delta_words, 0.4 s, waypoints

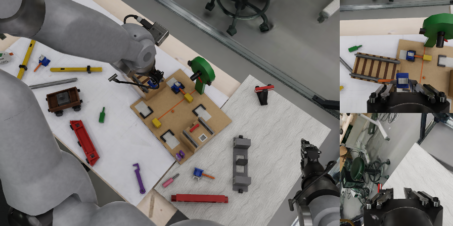R 376 837 241, 18 66 73, 15 71 -68, 22. L -50 840 453, 11 96 25, 78 7 -62, 26. Camera 1016, 0 93 37, 100 0 0

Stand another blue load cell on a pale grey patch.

R right 0 close 1 L right 107 down 72 near 15 cw 7 tipright 1 close 26
